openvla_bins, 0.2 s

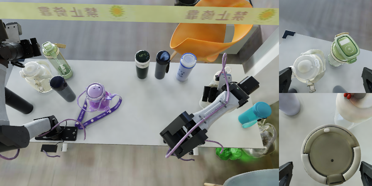R 351 6 834, 6 -10 99, 99 13 -5, 88. L -469 -185 743, -15 -31 94, 98 -20 9, 90. Camera 926, 0 -42 -91

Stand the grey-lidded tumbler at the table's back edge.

128 128 139 127 126 129 255 128 128 128 128 128 128 255
